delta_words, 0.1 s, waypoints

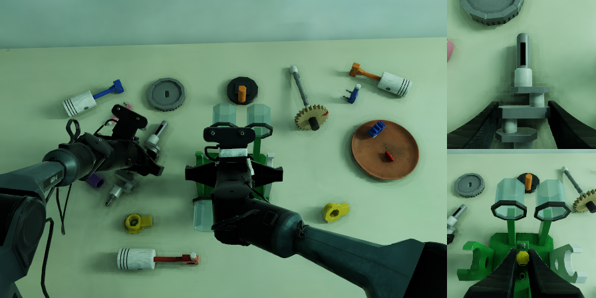R 12 704 323, 2 72 69, 100 0 -3, 13. L -189 834 400, 25 86 44, 87 0 -49, 57. Camera 855, -1 90 44, 100 1 0

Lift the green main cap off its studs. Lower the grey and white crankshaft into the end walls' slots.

R left 1 up 12 near 1 tipaway 1 tipleft 1 close 13 L left 1 tipnear 1 close 40
